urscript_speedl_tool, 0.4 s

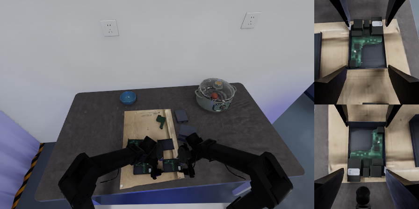R 114 816 295, -49 87 -3, -5 0 100, 72. L 17 813 292, 57 82 3, 4 1 -100, 69. Camera 837, -1 74 67, 100 1 0

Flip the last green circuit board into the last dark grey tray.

speedl(in_tool([0.033, 0.006, -0.089, -0.05, 0.05, -0.08]), a=5) # right
rq_move(50) # right
speedl(in_tool([0.006, 0.001, -0.036, 0.00, 0.00, -0.01]), a=5) # left
rq_move(9) # left
